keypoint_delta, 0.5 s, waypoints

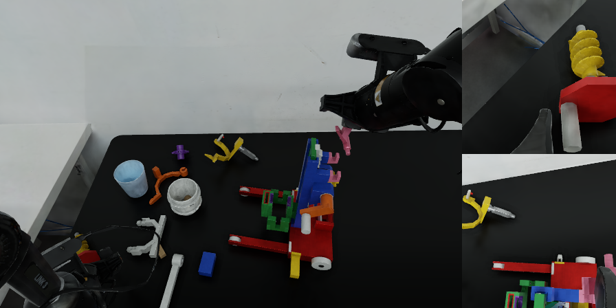R 186 313 361, -2 78 62, 98 12 -13, 11. L -325 571 230, -46 65 61, 80 0 59, 75. Camera 635, -3 73 68, 100 4 0

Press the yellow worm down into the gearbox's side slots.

R486494478504505493482506493 L500500500504500503496500497
